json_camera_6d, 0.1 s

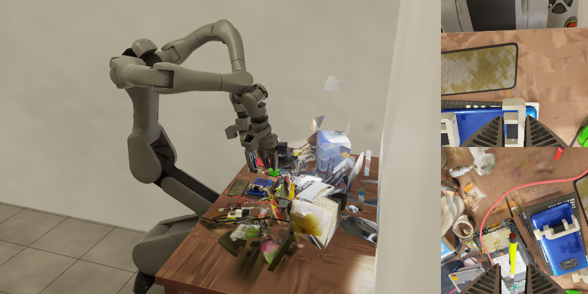R 204 80 1724, 26 77 58, -73 -24 64, 26. L 147 94 1910, 19 95 26, 38 -31 87, 22. Camera 815, 0 -94 -34
{"right": {"position": [0.204, 0.080, 1.724], "rotation": [-0.632, 0.588, -0.504, -0.731, -0.237, 0.640], "gripper": 0.026}, "left": {"position": [0.147, 0.094, 1.910], "rotation": [-0.905, 0.071, 0.419, 0.379, -0.314, 0.871], "gripper": 0.022}}

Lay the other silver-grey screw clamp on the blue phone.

{"right": {"position": [0.204, 0.080, 1.724], "rotation": [-0.632, 0.588, -0.505, -0.731, -0.236, 0.640], "gripper": 0.027}, "left": {"position": [0.159, 0.109, 1.884], "rotation": [-0.912, 0.074, 0.404, 0.362, -0.318, 0.876], "gripper": 0.011}}
